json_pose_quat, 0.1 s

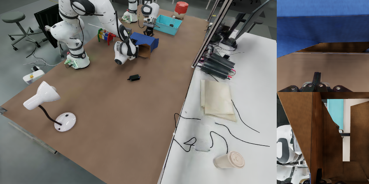R 368 -120 149, -1 100 0, 0 0 -100, 4. L 406 93 58, 3 -50 -87, -100 -4 -1, 0. Camera 844 -1147 858, -21 55 -81, 90 44 6
{"right": {"position": [0.368, -0.120, 0.149], "rotation": [0.708, -0.706, -0.004, 0.003], "gripper": 0.004}, "left": {"position": [0.406, 0.093, 0.058], "rotation": [0.176, 0.696, -0.670, 0.188], "gripper": 0.000}}

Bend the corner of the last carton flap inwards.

{"right": {"position": [0.368, -0.121, 0.149], "gripper": 0.000}, "left": {"position": [0.436, 0.123, 0.069], "rotation": [0.199, 0.690, -0.664, 0.208]}}
